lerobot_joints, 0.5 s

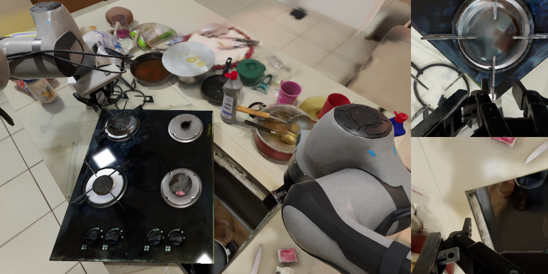R joints 21 -25 0 -159 0 134 -9, 338 -203 185, 0 0 -100, -50 87 0, 88. L joints 5 30 0 -95 0 127 -40, 679 388 149, 2 -1 -100, -72 70 -2, 35. Camera 150 0 764, 54 2 -84, 4 -100 0
{"right_j1.pos": 20.7, "right_j2.pos": -25.2, "right_j3.pos": -0.2, "right_j4.pos": -159.0, "right_j5.pos": -0.1, "right_j6.pos": 134.3, "right_j7.pos": -9.3, "right_grip.pos": 100, "left_j1.pos": 5.2, "left_j2.pos": 30.1, "left_j3.pos": -0.2, "left_j4.pos": -95.3, "left_j5.pos": -0.3, "left_j6.pos": 126.5, "left_j7.pos": -40.5, "left_grip.pos": 40}

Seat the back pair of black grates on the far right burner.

{"right_j1.pos": 20.7, "right_j2.pos": -25.2, "right_j3.pos": -0.2, "right_j4.pos": -159.0, "right_j5.pos": -0.1, "right_j6.pos": 134.3, "right_j7.pos": -9.3, "right_grip.pos": 100, "left_j1.pos": 6.1, "left_j2.pos": 31.7, "left_j3.pos": -0.6, "left_j4.pos": -93.0, "left_j5.pos": -0.3, "left_j6.pos": 126.7, "left_j7.pos": -36.4, "left_grip.pos": 40}
